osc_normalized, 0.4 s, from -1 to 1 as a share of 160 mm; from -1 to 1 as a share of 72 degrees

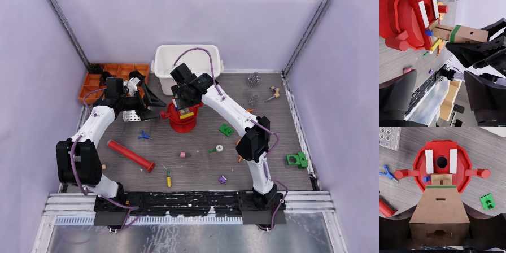R 374 19 200, 50 22 -84, 36 -93 -2, 46. L 341 131 217, 36 -82 -44, 6 -45 89, 86. Camera -171 7 968, 49 -1 -87, -1 -100 0

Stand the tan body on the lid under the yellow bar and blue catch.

[-0.035, -0.017, 0.022, 0.013, -0.028, -0.002, 0.30, 0.000, 0.000, 0.000, 0.000, 0.000, 0.000, -1.00]
